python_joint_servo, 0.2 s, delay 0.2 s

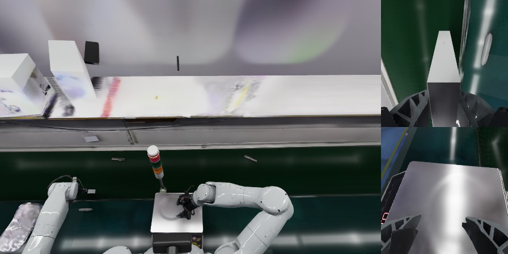R joints -148 43 132 -126 75 14 21, 286 2 158, -5 64 -76, 100 7 0, 58. L joints 25 7 -23 -94 15 6 -65, 388 603 194, 36 33 -88, -93 0 -38, 22. Camera -56 -52 1235, 67 -2 -74, -2 -100 1
right.servo_j([-2.585, 0.755, 2.298, -2.206, 1.314, 0.236, 0.368])
right.gripper.move(0.058)
left.servo_j([0.438, 0.119, -0.399, -1.642, 0.260, 0.096, -1.133])
left.gripper.move(0.022)

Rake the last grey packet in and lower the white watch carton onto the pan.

right.gripper.move(0.057)
left.servo_j([0.406, 0.082, -0.443, -1.630, 0.276, 0.117, -1.145])
left.gripper.move(0.000)
